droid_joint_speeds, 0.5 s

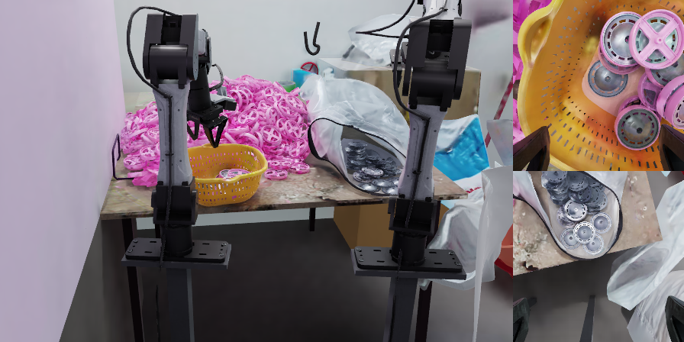R joints -14 78 99 -85 -6 -12, 274 -280 306, 44 -1 -90, -1 -100 1, 98. L joints 1 95 80 -67 5 41, 330 223 143, 15 -8 -99, -64 -77 -3, 76. Camera -869 18 554, 92 6 -38, 6 -100 1

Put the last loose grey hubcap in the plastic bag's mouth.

[0.00, 0.00, 0.00, 0.00, 0.00, 0.00, 0.00, -0.03, 0.03, -0.04, 0.02, -0.01, -0.01, 0.22]
